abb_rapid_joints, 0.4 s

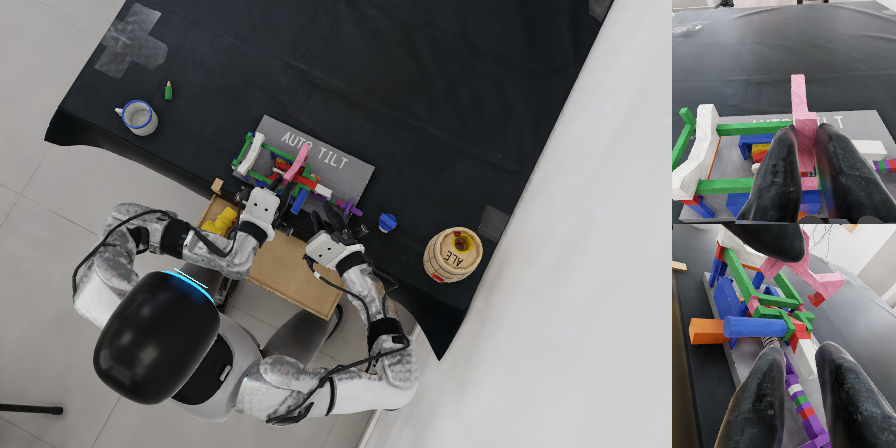R joints -46 -61 79 5 28 -30 -4, 296 -39 87, 53 82 -21, 79 -38 48, 19. L joints -38 29 -65 -23 -54 8 85, 304 39 124, 96 3 -28, 3 -100 -1, 12. Camera 101 -177 1220, 16 9 -98, 49 -87 0
T_ROB_R: MoveAbsJ [-46.3,-60.6,78.5,5.2,27.9,-29.7,-4.0], vmax, fine, tool0;
T_ROB_R: g_MoveTo 19.0;
T_ROB_L: MoveAbsJ [-37.7,29.3,-65.1,-23.4,-53.6,8.3,84.5], vmax, fine, tool0;
T_ROB_L: g_MoveTo 11.7;

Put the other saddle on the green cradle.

T_ROB_R: g_MoveTo 19.7;
T_ROB_L: MoveAbsJ [-35.2,24.9,-59.6,-22.2,-52.6,13.5,83.0], vmax, fine, tool0;
T_ROB_L: g_MoveTo 0.0;
